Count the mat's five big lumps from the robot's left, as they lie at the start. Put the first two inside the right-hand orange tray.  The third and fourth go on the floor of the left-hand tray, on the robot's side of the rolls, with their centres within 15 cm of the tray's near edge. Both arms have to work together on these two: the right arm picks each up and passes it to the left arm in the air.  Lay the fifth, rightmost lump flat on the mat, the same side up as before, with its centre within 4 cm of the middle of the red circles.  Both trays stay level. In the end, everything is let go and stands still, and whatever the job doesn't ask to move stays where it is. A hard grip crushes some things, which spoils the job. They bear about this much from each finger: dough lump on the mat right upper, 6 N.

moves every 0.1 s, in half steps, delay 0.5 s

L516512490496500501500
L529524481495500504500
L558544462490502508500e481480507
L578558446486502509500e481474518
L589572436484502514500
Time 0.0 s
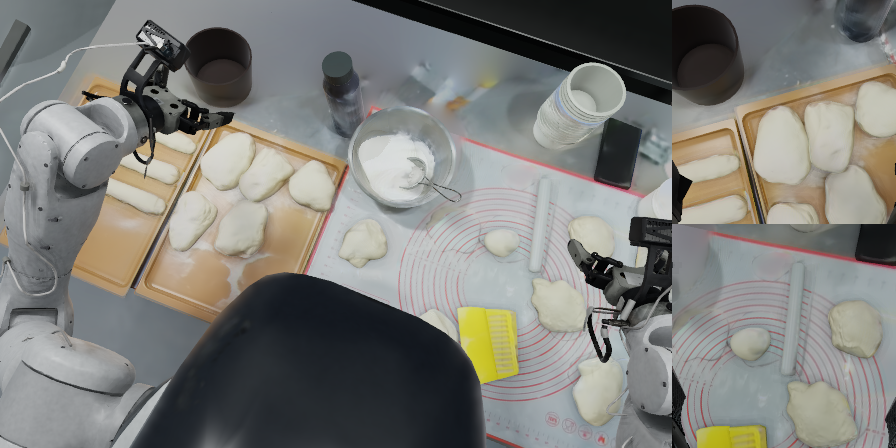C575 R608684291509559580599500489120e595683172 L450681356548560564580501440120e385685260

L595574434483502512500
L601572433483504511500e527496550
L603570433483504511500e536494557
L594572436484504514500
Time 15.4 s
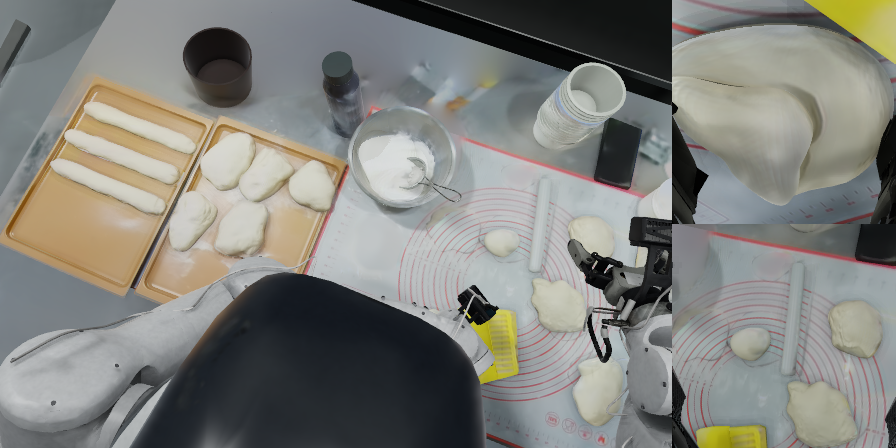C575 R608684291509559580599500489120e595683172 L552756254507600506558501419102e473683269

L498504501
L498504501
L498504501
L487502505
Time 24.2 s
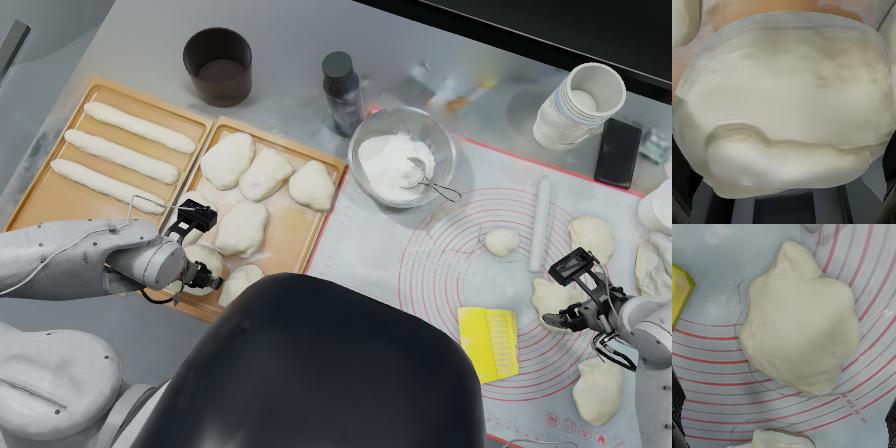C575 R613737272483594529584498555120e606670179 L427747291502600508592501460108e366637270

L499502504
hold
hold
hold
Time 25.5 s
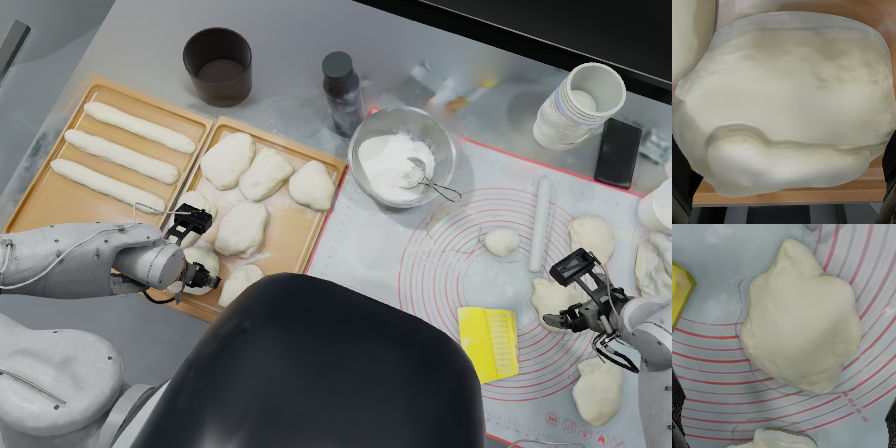C575 R614737271484595527584499554120e607669181 L427755291502600508592501461108e367640272

R502546499495500498495 L501448502
R497534499498500501495 L501460502
R498516501500500500495e506490504 L498478501
R499508496500500500495e509484501 L500492500
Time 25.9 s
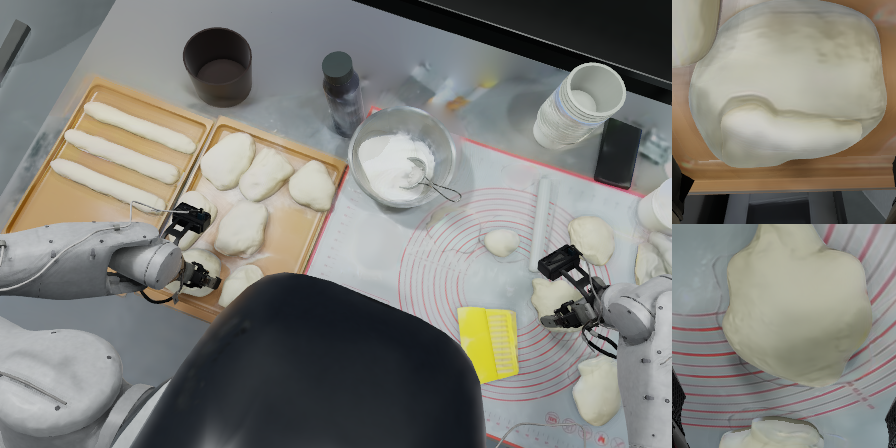C575 R617748270496600509586499551119e605674188 L427751290502600507592501461118e366638271

R503500497499500498495
R500500500500500500495
R498500501500498500495
R498500501500498500495
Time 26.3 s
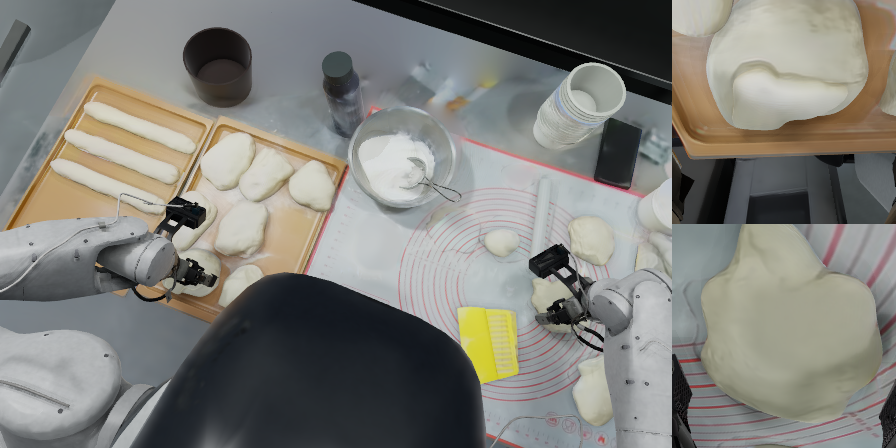C575 R617755270496600507586500551112e605675192 L427743291502600508592501461118e364634267

R500500500500500500495
R500500500500500500495
R500500500500500500495
R500500500500500500495
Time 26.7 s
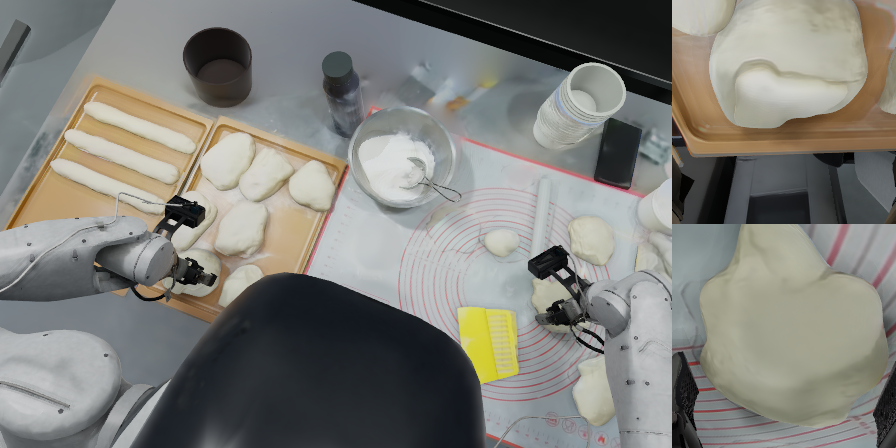C575 R617755270497600507586499551105e606674192 L427743291502600508592501461118e364633267

R500500500500500500495
R498500501500500500495
R498500501500500500495
R498502501500500500495
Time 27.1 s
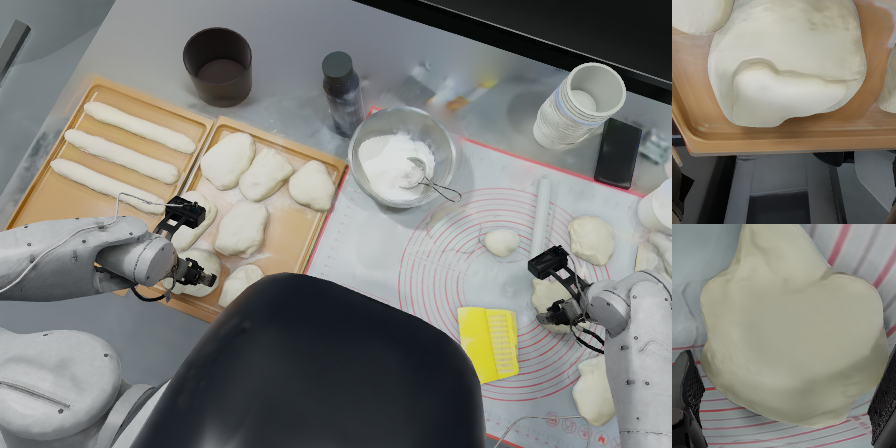C575 R617755270497600507586499551099e606674192 L427743290502600508592501461118e364633267

R500502500500500500495
R500500500500500500495
R500498500500500500504
R500496500
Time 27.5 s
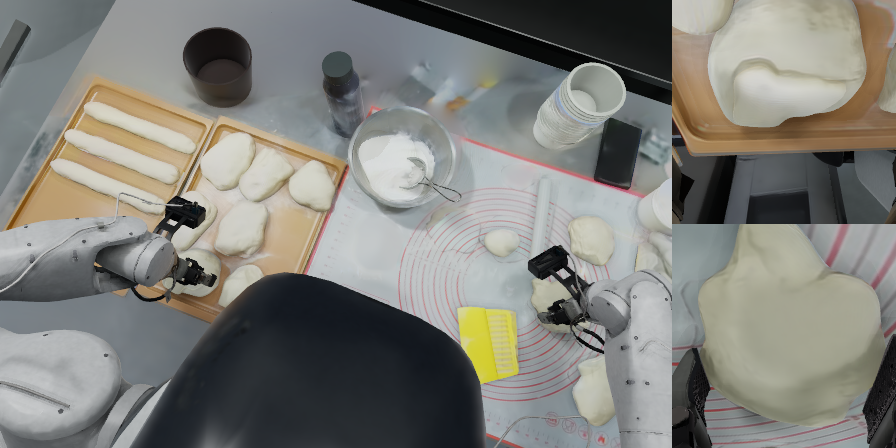C575 R617754270497600507586499551094e606674192 L427743290502600508592501461118e364633267

R500490500
R500486500
R503482501e512478498
R504480501500500500504e513474500
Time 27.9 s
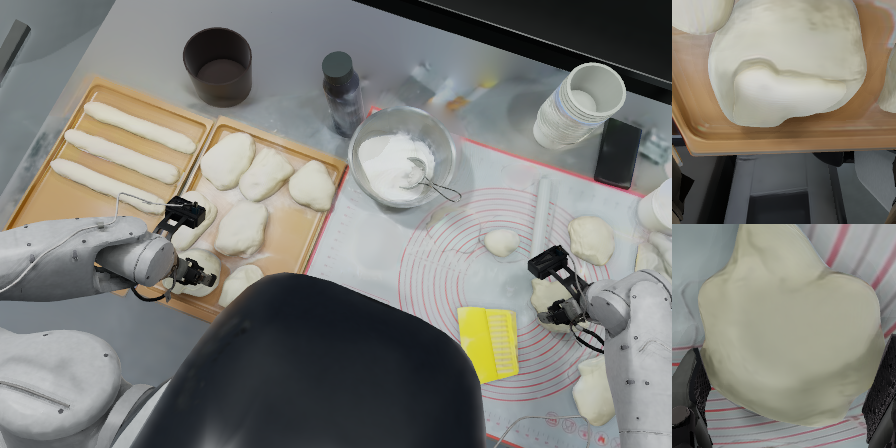C575 R617754270497600507586499551093e606673192 L427743290502600508592501461118e364633267

R506486500
R506492500499500498504
R500500500
R500500500500500500504
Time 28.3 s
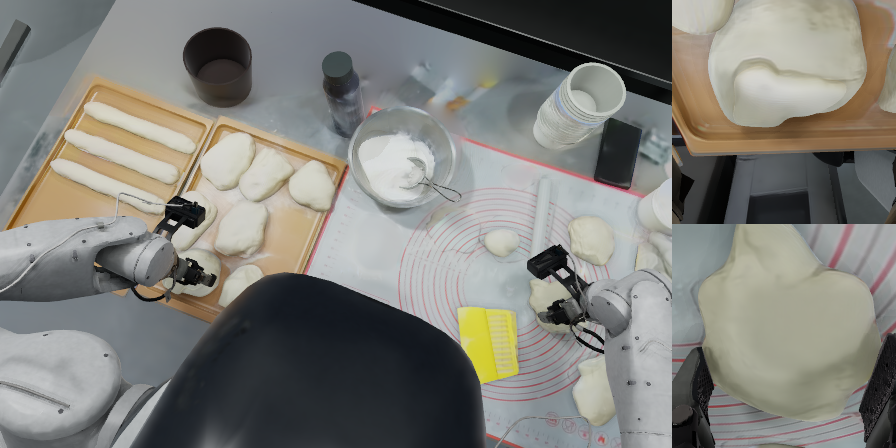C575 R616753270496600507586500551088e606672192 L427743290502600508592501461118e364633267

hold
R502500499500500500504
hold
R502498499500500500504
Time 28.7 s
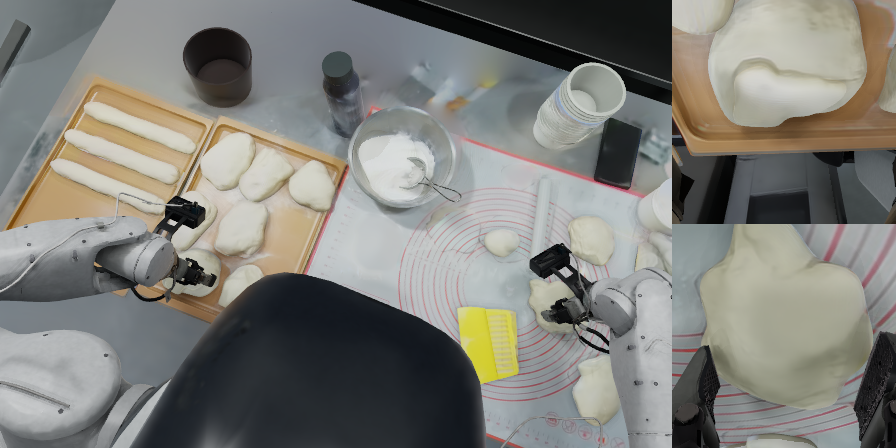C575 R617751270497600507586499551081e607670192 L427743290502600508592501461118e364633267

hold
R502500499500500500504
hold
R502500499500500500504
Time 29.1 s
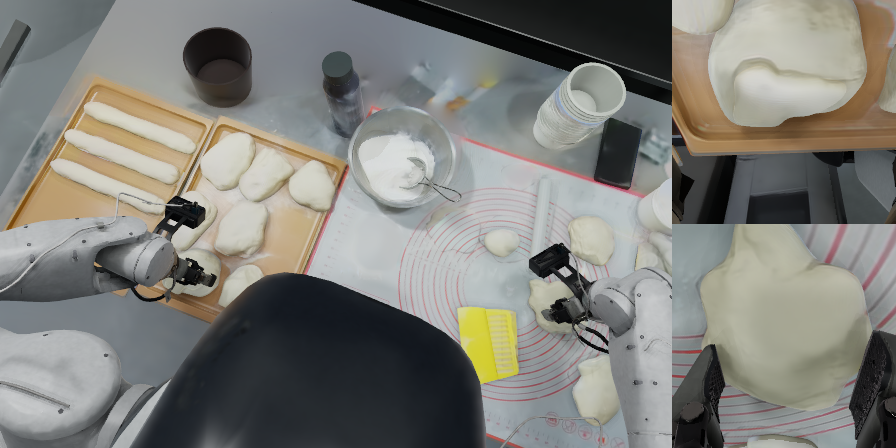C575 R616751270497600507586500551076e607670192 L427743290502600508592501461118e364633267

hold
hold
R502500499500500500504
hold
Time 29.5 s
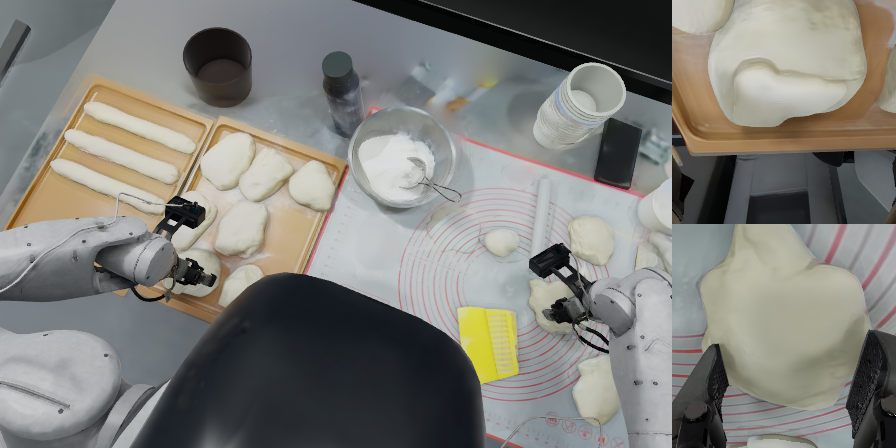C575 R617751270496600507586500551073e607670192 L427743290502600508592501461118e364633267

R500500500500500500540
R500500500500500500540
R500476500500500500534
R500452500500498500514
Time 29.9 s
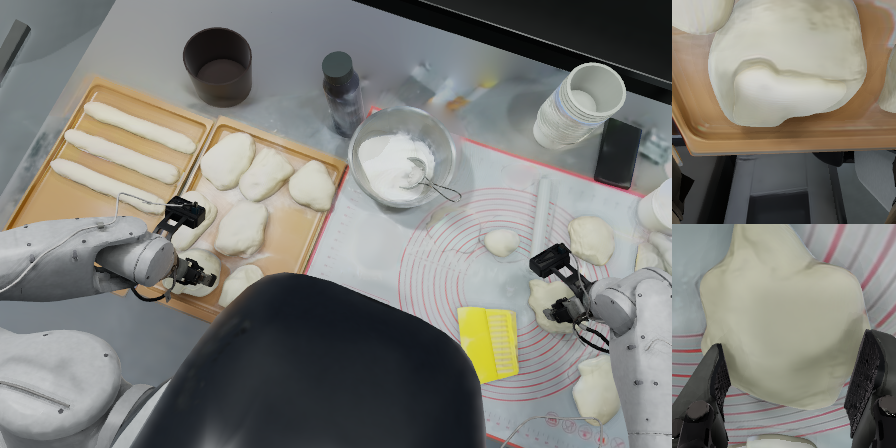C575 R617751270496600507586500552070e607670192 L427743290502600508592501461118e364633267

R498450505502484499507
R494464506503472501500e514468497
R491478503503468503505e513470500
R494482502503466501500
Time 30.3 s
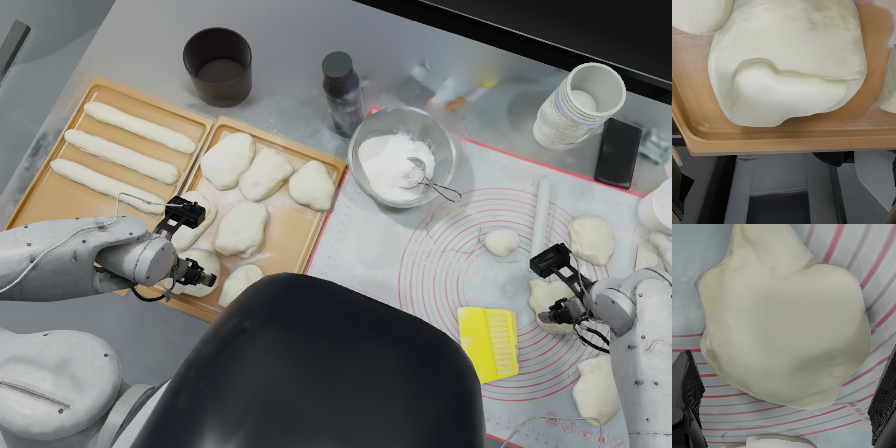C575 R617750269496600506586500552110e608669192 L427743290502600508592501461118e364633267

R492486503503466501500
R491488505503466503500
R491488503503466503500
R492488503503468501500e519440510
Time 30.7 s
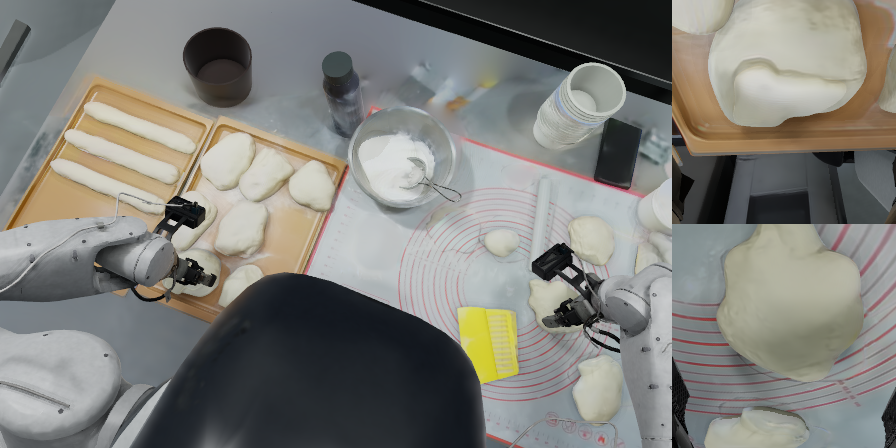C575 R616743269494600506576501565118e609665191 L427743290502600508592501461118e364633267

R492488503503466501500e529386526
R498484501502462499500e527362539
R503480497502458499500e517356547
R507478489502456499500e508364546
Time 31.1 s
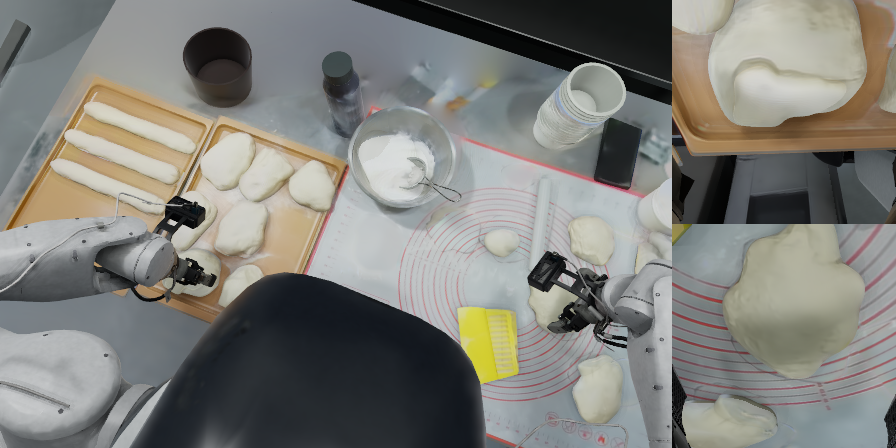C575 R615740269490599506558501582119e611661192 L427743290502600508592501461118e364633267

R512476487500460500500e503384537
R519476482499468498500e499408528
R521480486499482496500e497444514
R514488497
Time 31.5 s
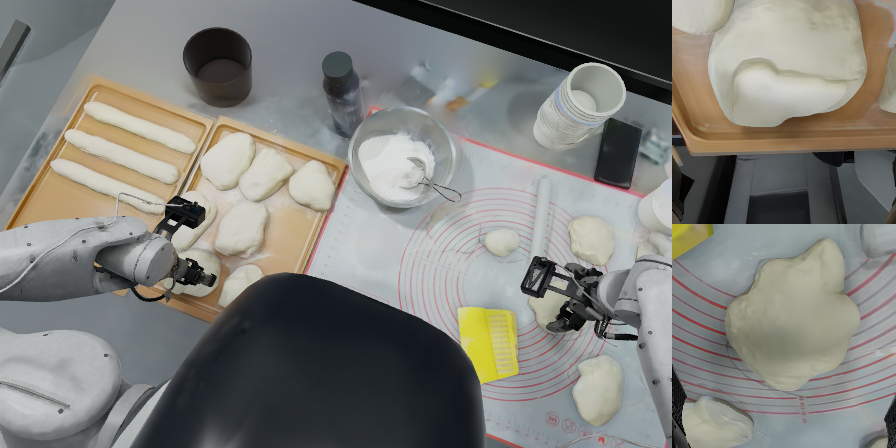C575 R611740271487599506542500591119e613649196 L427743290502600508592501461118e364633267

R499498503
R498500501
hold
hold
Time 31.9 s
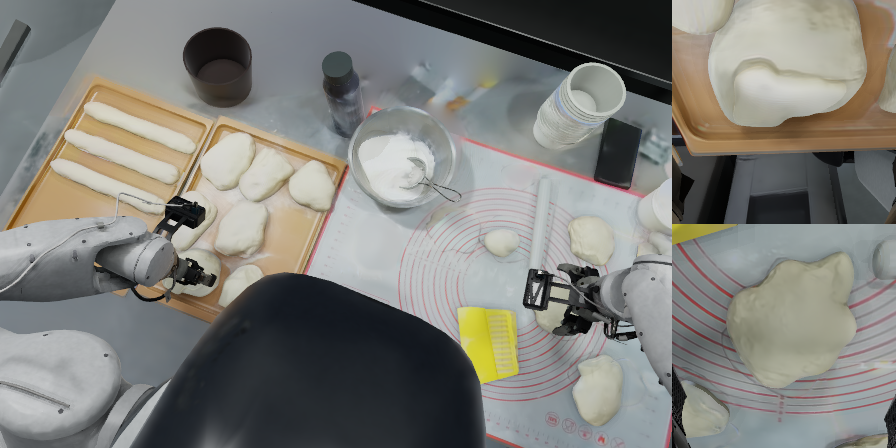C575 R613737269487599504524500597119e614636201 L427743290502600508592501461118e364633267

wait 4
R504512501499500498500
R510524498500498494500
R518548491498498488496
R519566489497498486500e493504539
R515570488496498489495e491506546
R511564490495498493500
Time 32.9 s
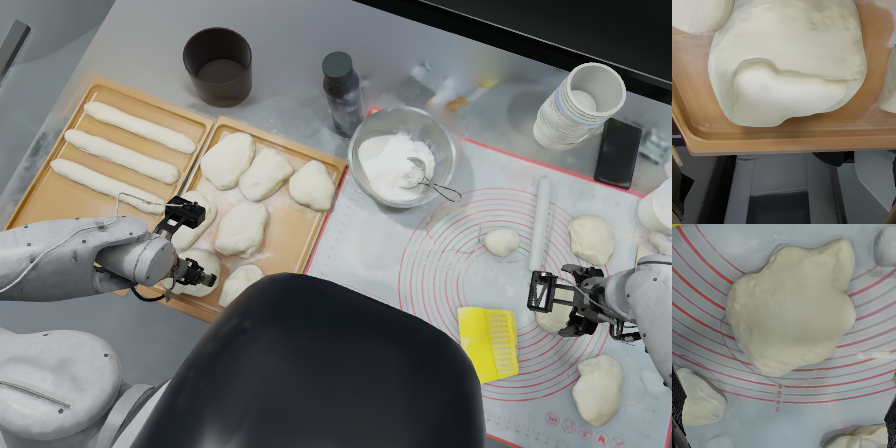C575 R613737270487599504524499597119e614634202 L427743290502600508592501461118e364633267

R506546494
R502532493
R501522497
R502520499e493498522
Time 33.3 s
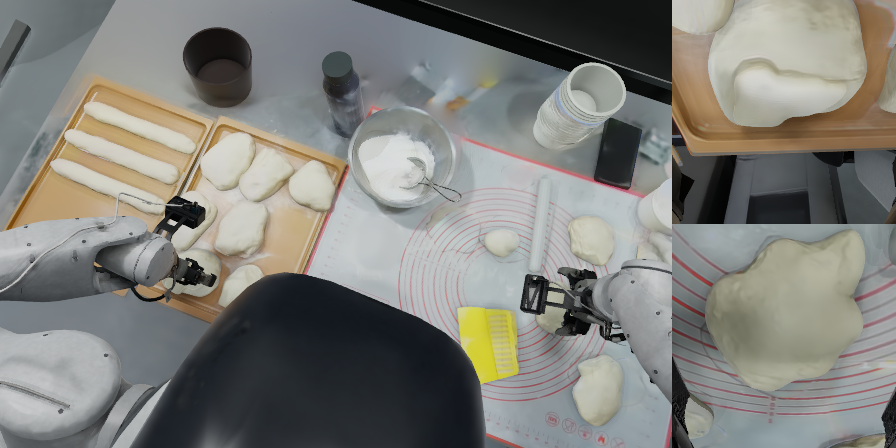C575 R616748269495600504522497597115e613636206 L427743290502600508592501461118e364633267

R502512499e494496519
R504502499
R504502499
R504502499
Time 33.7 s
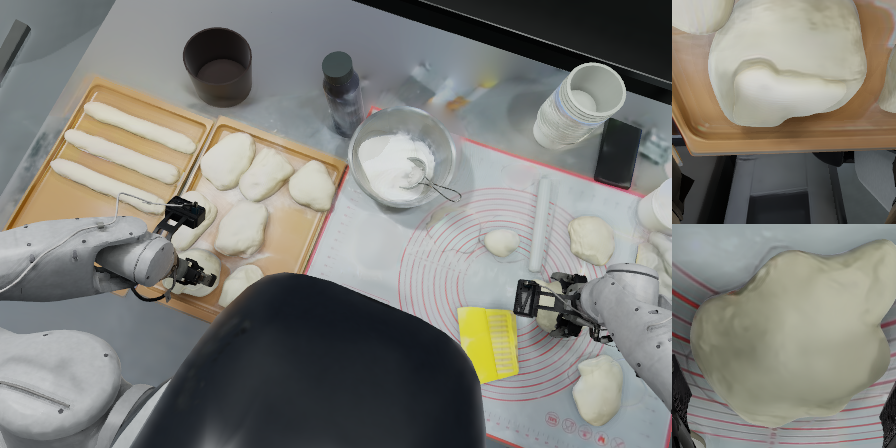C575 R617755268496600503522498598114e612637211 L427743290502600508592501461118e364633267

R504502499
R504502499
R504502499
R504502499
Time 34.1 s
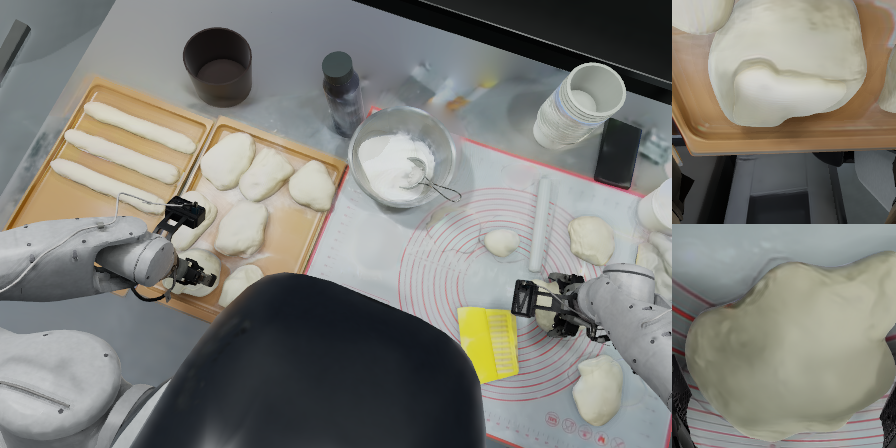C575 R616757268496600503522498598114e612637213 L427743290502600508592501461118e364633267

R504502499
R504502499
R504502499
R504502499
R504502499
R506496498499500498495
R506492498499502498495
R506494498499502498495
R499498498498500501495
R499500498498500501495e497490510
R500500500500500500495e497490510
R502498499500500500495
R497500499500500500495
R497500499500500500495
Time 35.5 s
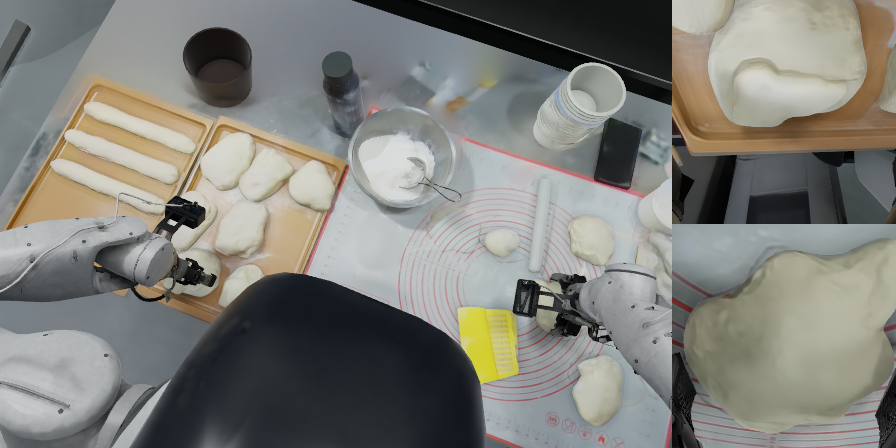C575 R617756268497600502522499597108e612637213 L427743290502600508592501461118e364633267

R497500499500500500495
R497500499500500500495
R498500501500500500495
R500500500500500500508
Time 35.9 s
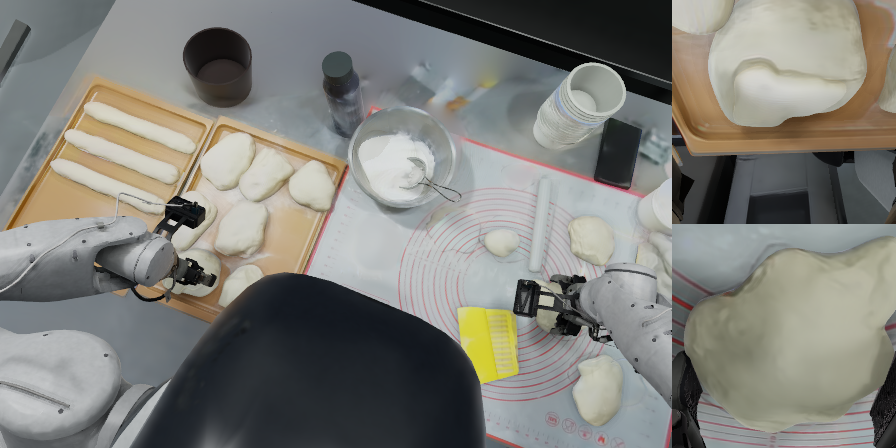C575 R617756268497600502522499597102e611636214 L427743290502600508592501461118e364633267

hold
R500500500500500500504
hold
R500496500
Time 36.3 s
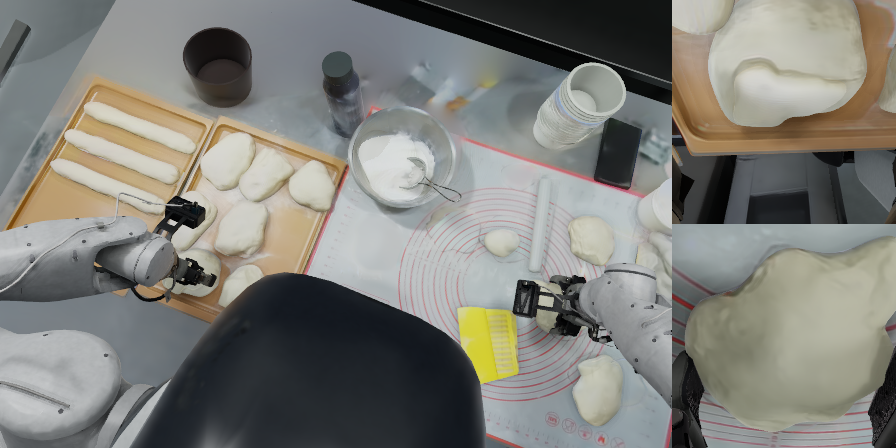C575 R617756268497600502522499597101e611636214 L427743290502600508592501461118e364633267

R500494500
R503492501e496486508
R504490501e496482508
R503492503
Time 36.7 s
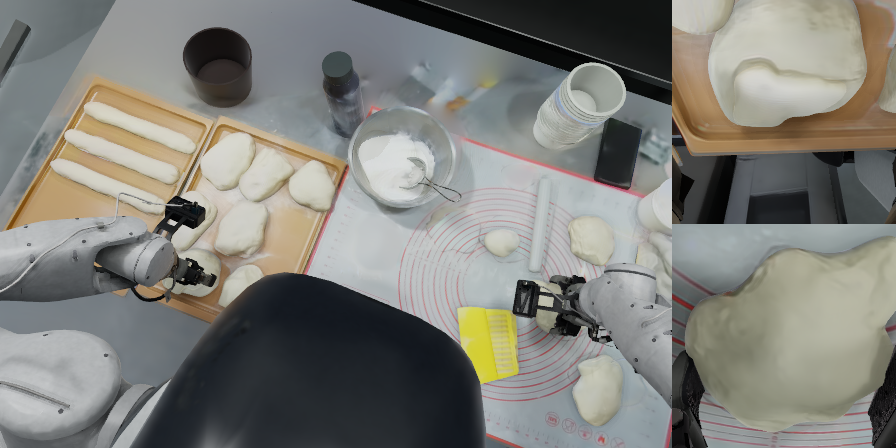C575 R617756268497600502522499597101e611635214 L427743290502600508592501461118e364633267

R503496503
hold
hold
hold
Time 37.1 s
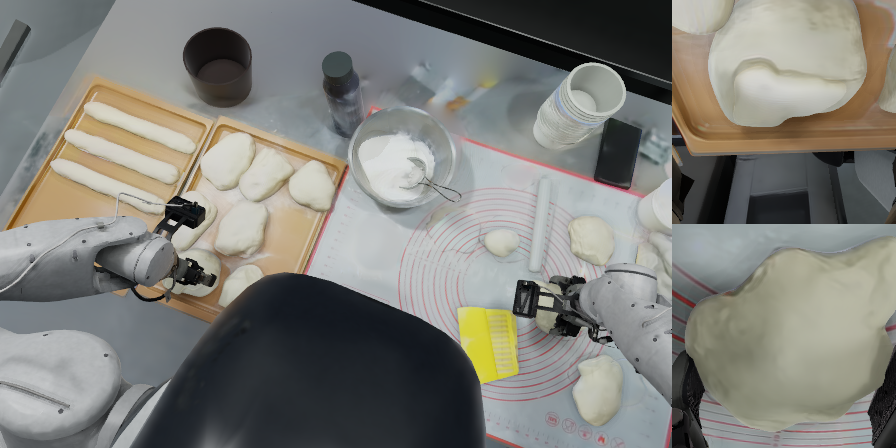C575 R617755268497600502522499597100e611634215 L427743290502600508592501461118e364633267

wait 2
R501492502 L518490502494496489500
R500484500 L537482502489492481500
R497468499 L566466512481482464500
R495456498501498502500 L589456510471478451500
R474448505510490505500 L599448520469474445500
R457446509520482508500e508464450 L602446518467472444500
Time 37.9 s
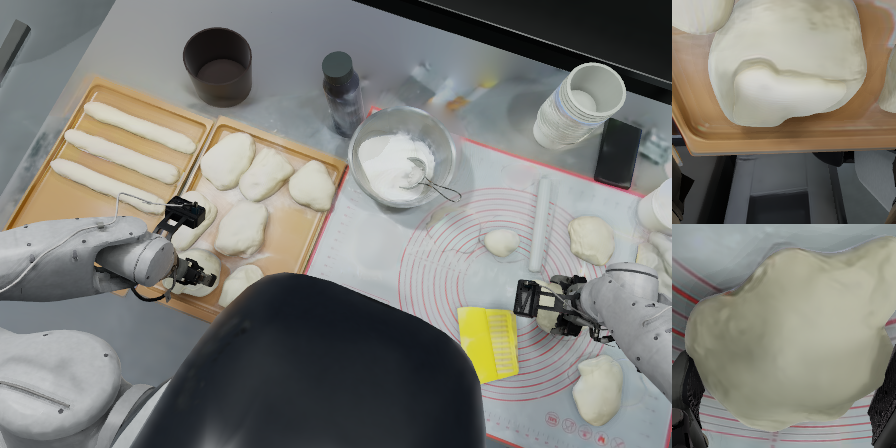C575 R617754268497600502522498598100e611632214 L428742289505600505592497462118e364633267

R418448515532468512500e510476428 L606446517466472442500
R398450518541458513500 L605448515467474444500
R375450518547454519500 L604450511464474443500
R373448520548452521500 L606452506462474443500
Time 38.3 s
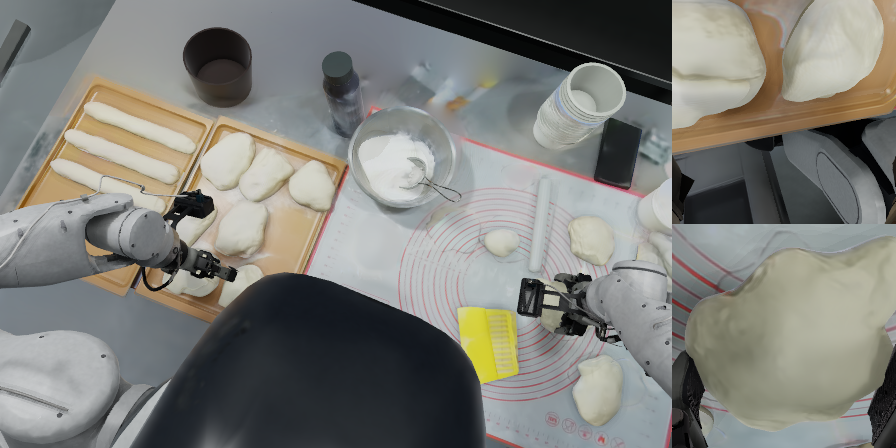C575 R616747268497600503520498598100e612630211 L443735289532594490591466476118e364632266

R371446519547450519500 L604454505462474443500
R373448520549450518500e498538443 L606452504462474443500
R373448519549452518500e500534464 L601458502463476445500
R376450515547452519500 L598458501466478447500e541588525
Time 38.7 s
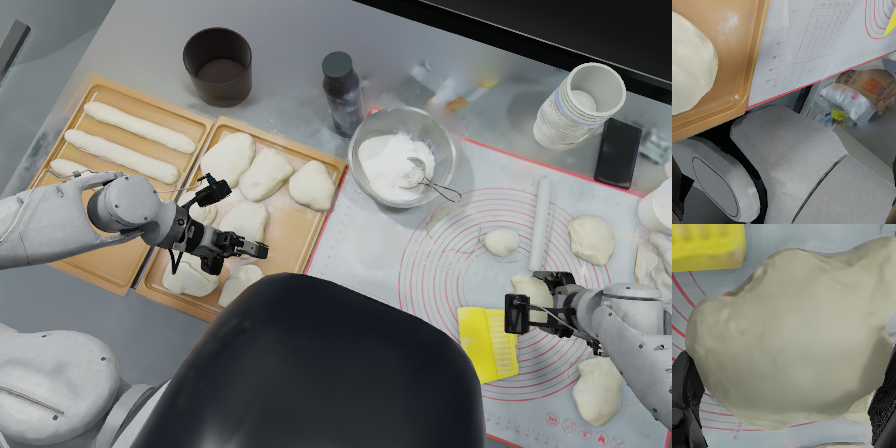C575 R598737272483594528493470595100e614628195 L469721291575562479565425511118e367637271

R373452514547450517500 L574472499473482461500e534578511
R375454513546450515500 L553478500479486471500
R374456512544450516500 L526492501489494487500
R374458512544448516500e500512581 L510500498
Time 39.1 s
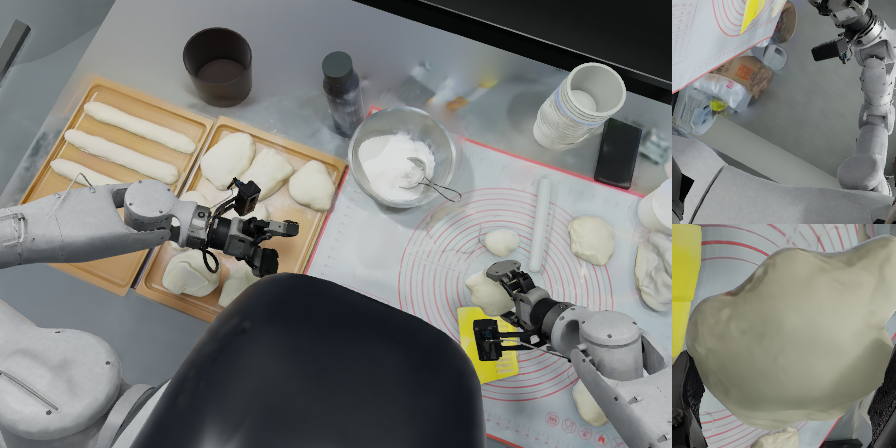C575 R573727278458576549468437571100e614632186 L491709293597520484525412541118e372647278

R377458513546448515500e494522589
R378456515547450517500
R388462515542456515500
R398466513537460514500
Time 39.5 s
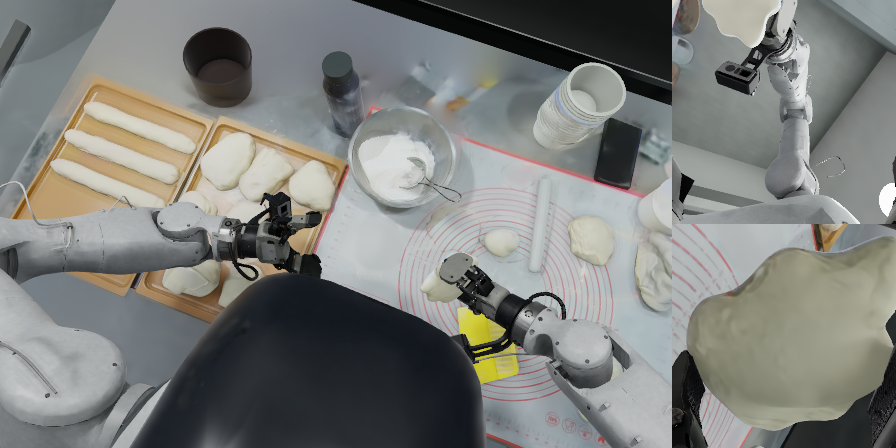C575 R547716283432551552458414530100e614633193 L502704293600497492502417555118e378658281

R425474510528470511500
R446482509519480506500
R475492507510490503500e493518515
R491496503e500516500
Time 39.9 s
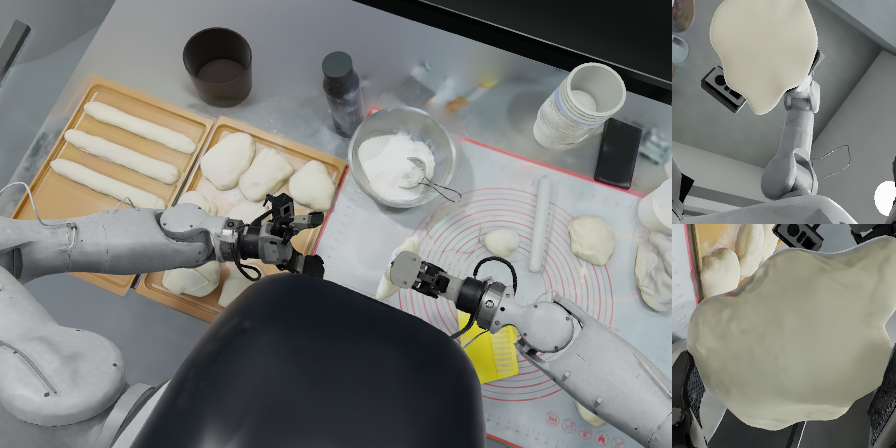C575 R526707286413530539464407490100e613636208 L502704293600498492502417555118e378659281

hold
hold
hold
hold
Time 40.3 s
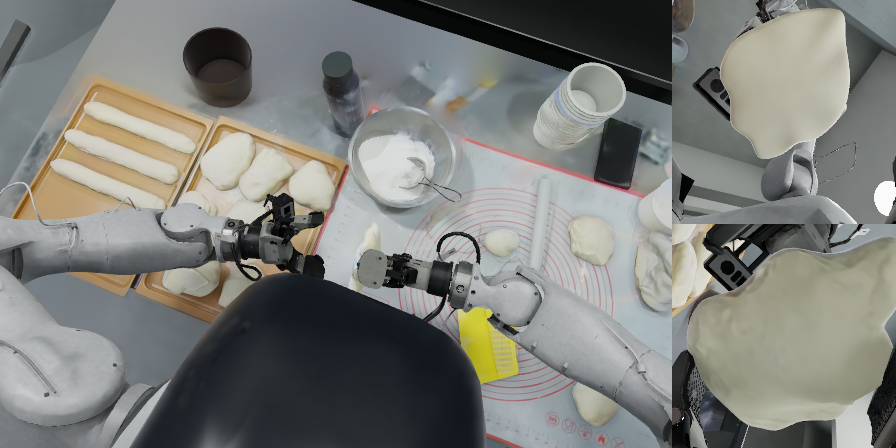C575 R511702288405518525474409466100e609639221 L502704293600497492502417555118e379659281

L505496496501506496500
L511492490499512492500
L526486484499522485500
L537480478499528479500
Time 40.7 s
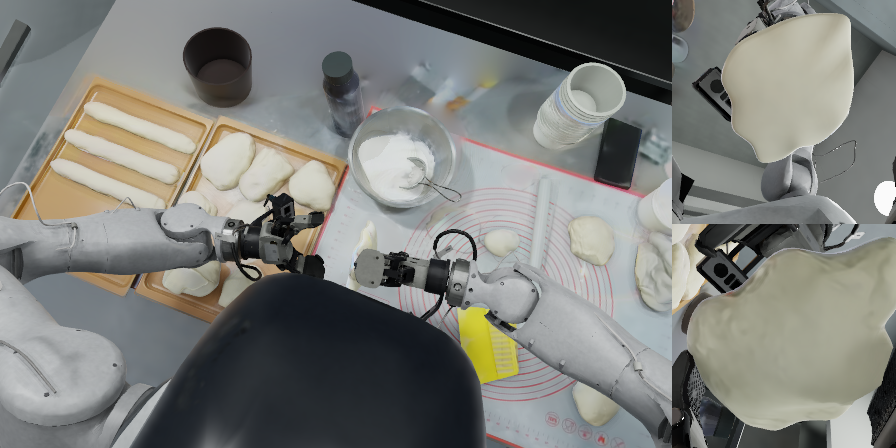C575 R511702288405517525475409466100e609640222 L502704293600497492502417556118e379660282

L553480481500520483496
L560486484501510491500
L548488487501504497495
L535492490
L517494494500500500495
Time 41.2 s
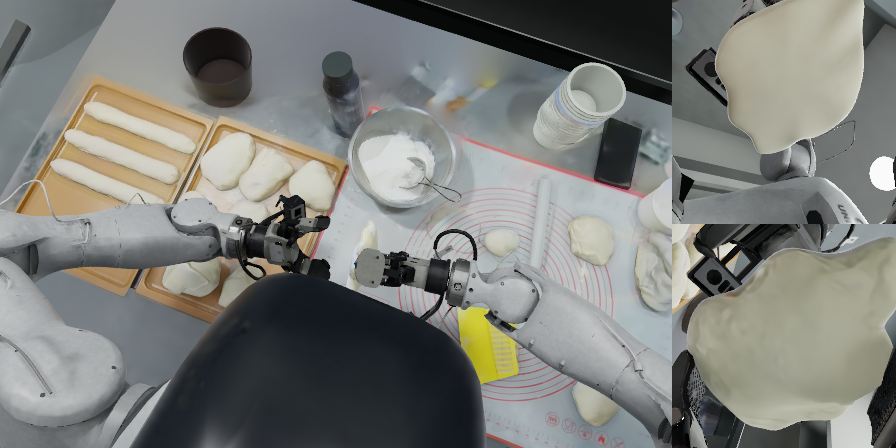C575 R511702288405517525475409466100e609640221 L506701289597487477502417556118e384663284

L507496495500502500495
L502498499500500500495
L500498500502500499495
L500500500500500500495
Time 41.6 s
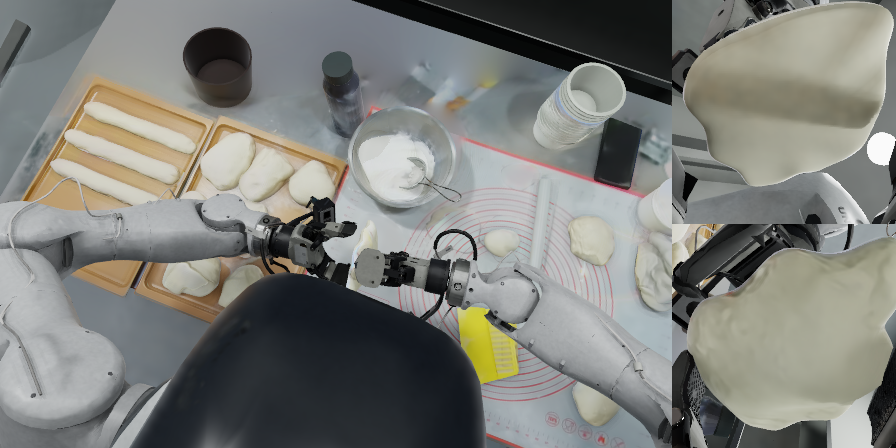C575 R511702288405517525475409466100e609640221 L516699287595484474502417556113e391668287

L500500500500500500495
L500500500500500500495
L500500500500500500495
L500500500500500500495
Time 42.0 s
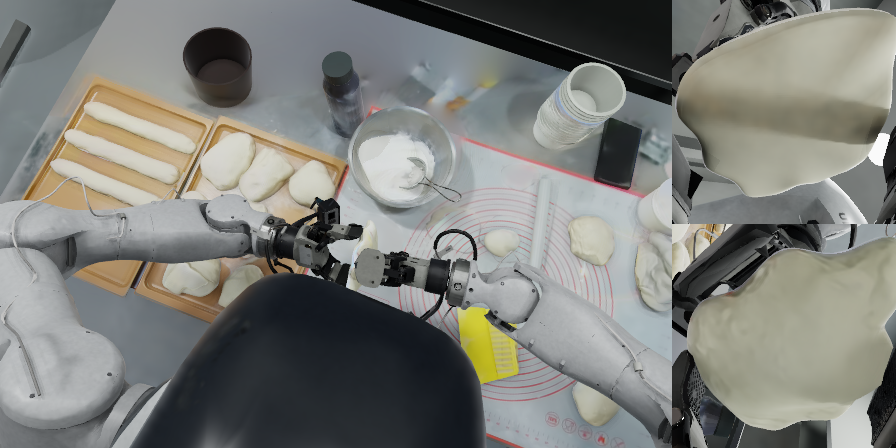C575 R511702288405517525475409466100e609640221 L517699286595484473502417556107e392669288

L500500500500500500495
L500498500500500500495
L500498500500500500495
L500498500500500500494
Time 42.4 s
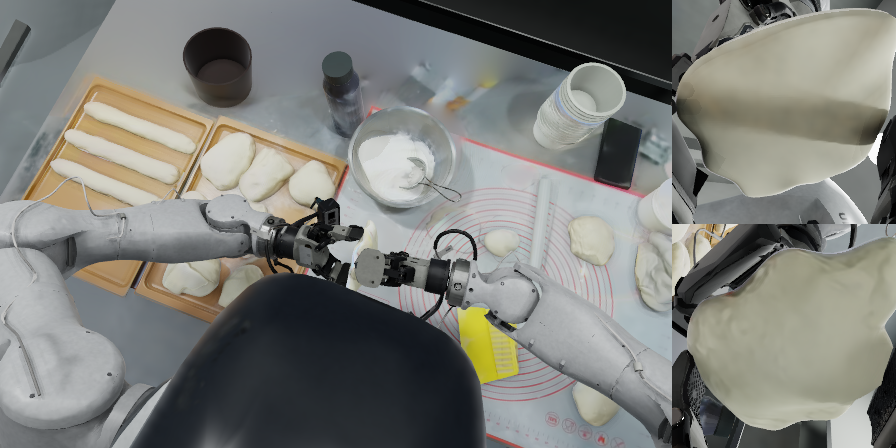C575 R511702288405517525475409466100e609640221 L517699286595484473502417556101e392669288

R500500500 L500498500500500500504
R500500500500500500520
R500500500500500500520
R521496494500500500515 L482504504
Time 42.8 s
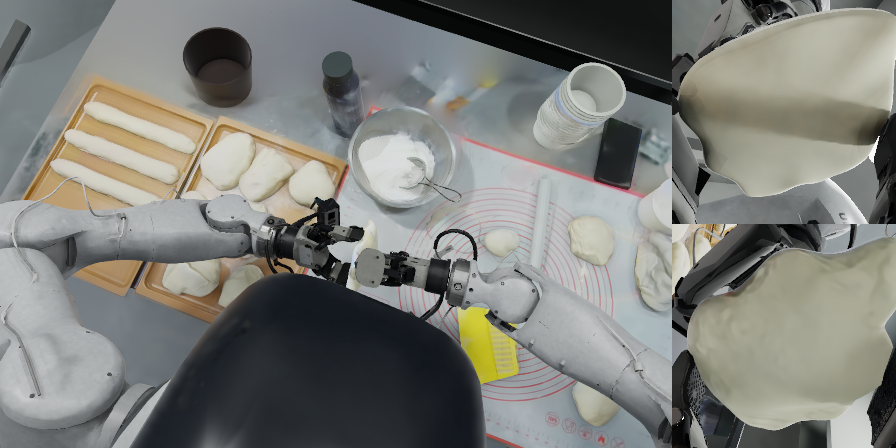C575 R511702288405517525475409466100e609640221 L517699286595484473502417556100e392669288

R541492489 L464508511
R580496492491512503500e524506432 L433516520503500503500
R609502496481522507500e527510409 L412522528506502506500
R619518512466538512500 L389532534514506514500
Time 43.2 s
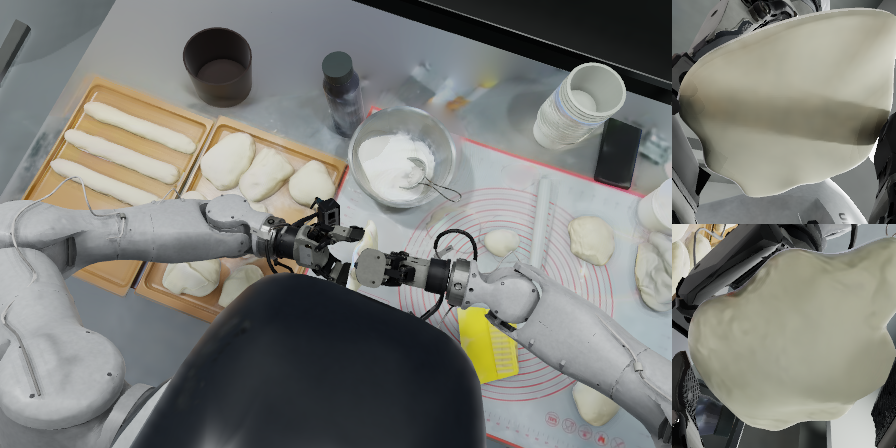C575 R512702288405517525475409466117e609640220 L517699286595484473502417556099e391668287

R613528523456548514500 L374536535520510520500
R607536521452550515500 L366538536529514526500
R607534521455550516500 L366536534532514529500e453448470
R606534521454550515500 L366536536533516533500e459450468
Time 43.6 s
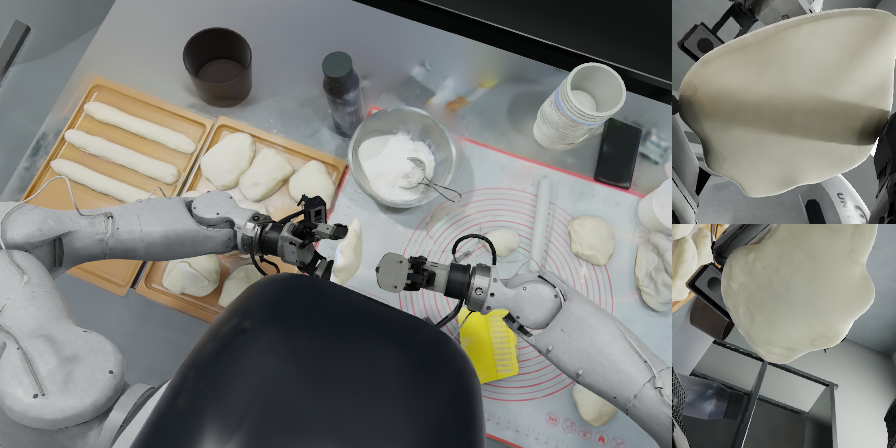C575 R525701286406517530475407474119e612640211 L505700289595485471504416554099e386664285

R606532521454552515500e500508441 L364536537533516533500
R606530523455552516500e497508446 L364534537535516532500
R606530521456550518500 L366532536535516532500
R606530523455550516500 L366532536535518532500
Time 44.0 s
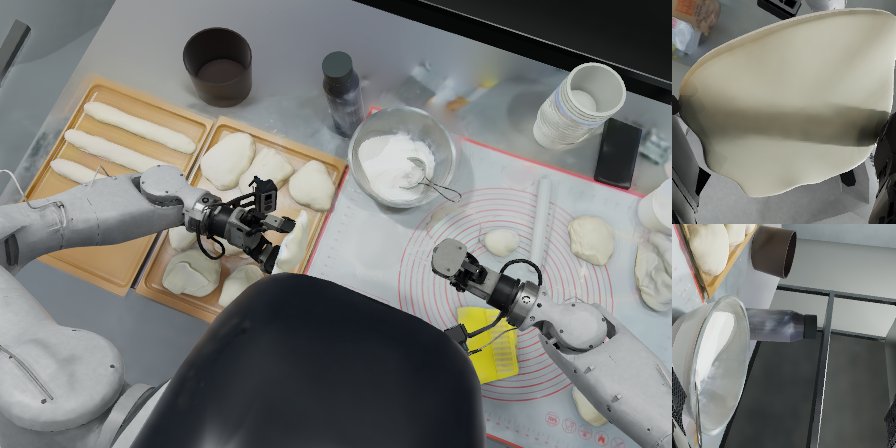C575 R545707290417520552482402509119e614642198 L483707293592504461520411540099e377655282

R608530522454550515500 L366532536535518532500
R607526525456550514500 L364532537535518532500
R607526525456550514500 L364532535535518532500
R605526526457550516500 L366532534535516532500
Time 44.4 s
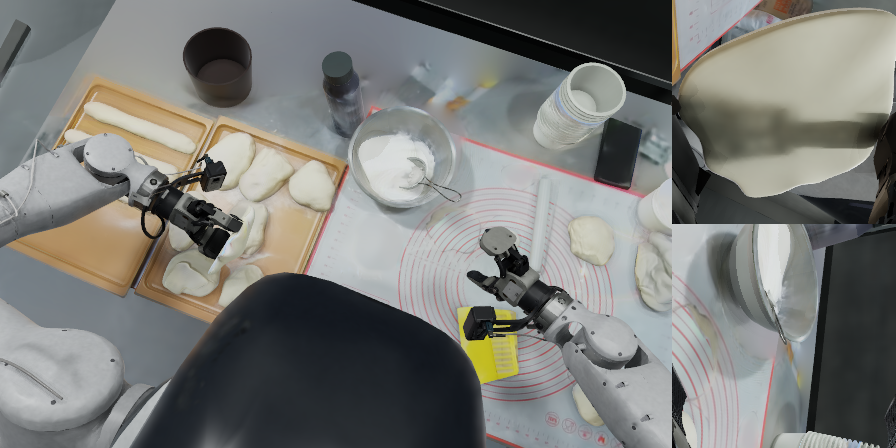C575 R568715294439535572507413549119e614642188 L452716299580538454547412510099e370644276

R605528526456548514500 L365530532535516532500
R607528525454548515500 L365530532535516532500
R606526528456548514500e500506559 L365530532532518531500
R606528528456550514500e496512572 L364530530532518531500
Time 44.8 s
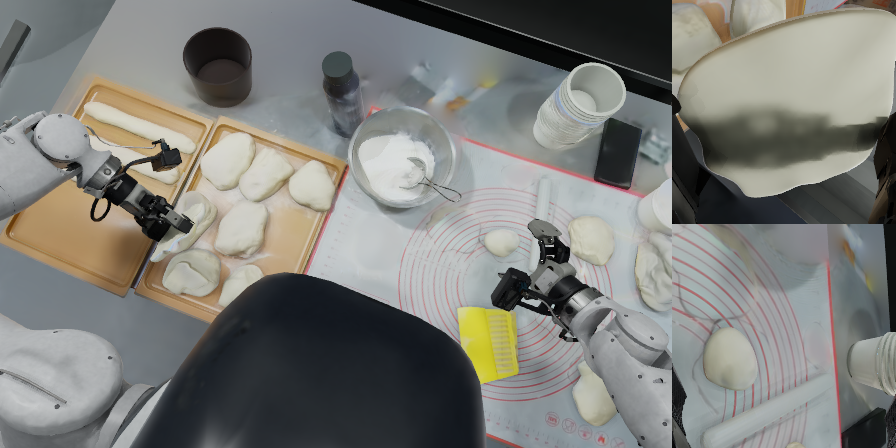C575 R590722298462555574538436567119e614641187 L424723305561566456565427481099e367638272

R604534524454550515500 L362532529533516533500
R602532523456546514500 L360532525533516533500
R600528523458546513500 L361532523533518533500
R577522519467536510500 L373540519528516530500
